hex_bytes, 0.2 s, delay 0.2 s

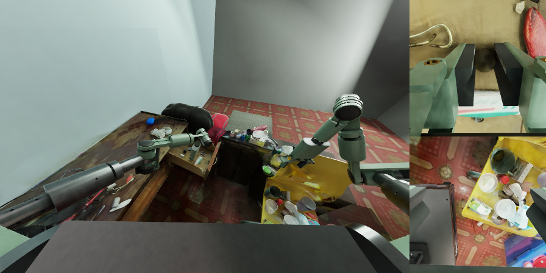R 445 522 327, -1 100 3, 100 2 -1, 75. L -96 766 565, -22 96 16, 40 -6 91, 15. Base. Camera 595, 0 68 73, 100 0 0

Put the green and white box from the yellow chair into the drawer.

80080080080080080000080A80A7FF7FB7FF7F5A00800800800
